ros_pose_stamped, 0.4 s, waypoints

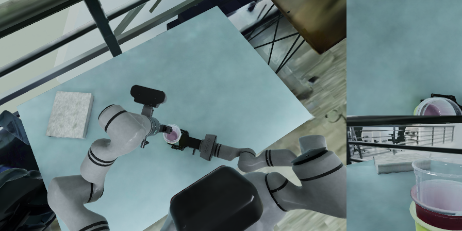R 282 -55 29, 72 60 -34, 64 -77 1, 56. L 311 -28 202, 6 -28 -96, -76 -64 14, 24. Camera 167 14 855, 24 -14 -96, -52 -86 0
right_pose: {position: {x: 0.2819, y: -0.0554, z: 0.0290}, orientation: {x: -0.771, y: -0.280, z: -0.540, w: 0.191}}
right_gripper: {position: 0.0563}
left_pose: {position: {x: 0.3110, y: -0.0284, z: 0.2020}, orientation: {x: 0.900, y: -0.410, z: 0.088, w: 0.116}}
left_gripper: {position: 0.0242}

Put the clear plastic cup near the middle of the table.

right_pose: {position: {x: 0.2814, y: -0.0545, z: 0.0289}, orientation: {x: -0.771, y: -0.280, z: -0.539, w: 0.192}}
right_gripper: {position: 0.0526}
left_pose: {position: {x: 0.3115, y: -0.0278, z: 0.1319}, orientation: {x: 0.901, y: -0.410, z: 0.088, w: 0.115}}
left_gripper: {position: 0.0238}
